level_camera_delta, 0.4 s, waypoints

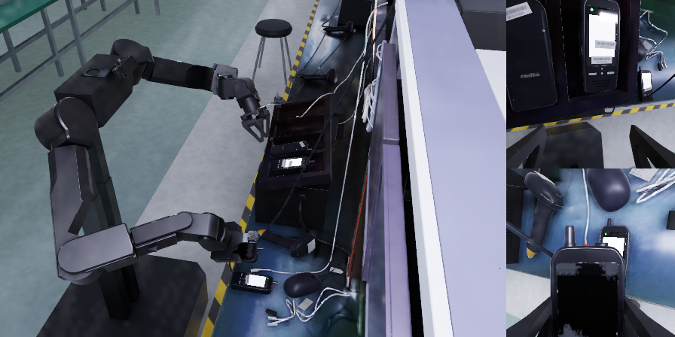R -39 974 886, 46 83 31, -9 39 -92, 54. L 33 827 1251, 37 82 -43, -26 -35 -90, 72. Base. Camera 1143, 0 61 79, 100 0 0

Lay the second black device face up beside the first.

R519567454461507515459 L535508527535488497501 B500500499
